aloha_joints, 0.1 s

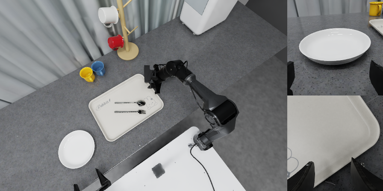R joints 2 100 -85 24 59 -65, 416 -222 68, 33 35 -88, 84 -54 9, 44. L joints -2 -3 4 -5 9 9, 182 290 56, 99 0 -16, -2 -99 -12, 100. Camera 155 -4 760, 29 -20 -93, -56 -83 0
[-0.030, -0.046, 0.068, -0.083, 0.156, 0.156, 1.00, 0.042, 1.741, -1.478, 0.421, 1.037, -1.137, 0.44]

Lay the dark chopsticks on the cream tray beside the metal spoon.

[-0.030, -0.046, 0.068, -0.083, 0.156, 0.156, 1.00, -0.085, 1.793, -1.513, 0.465, 1.110, -1.288, 0.46]
